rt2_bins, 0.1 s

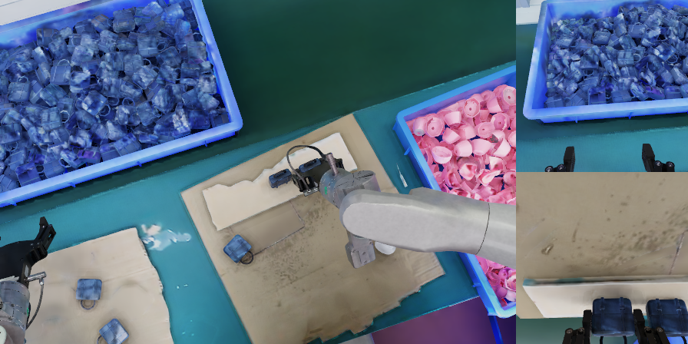R 418 -150 45, 48 5 -87, -12 99 0, 42. L 431 345 158, 78 -3 -62, -3 -100 1, 70. Camera 159 35 1098, 26 -8 -96, -30 -95 0

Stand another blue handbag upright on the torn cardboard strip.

0 126 128 132 128 128 128 55 128 128 128 128 128 128 0
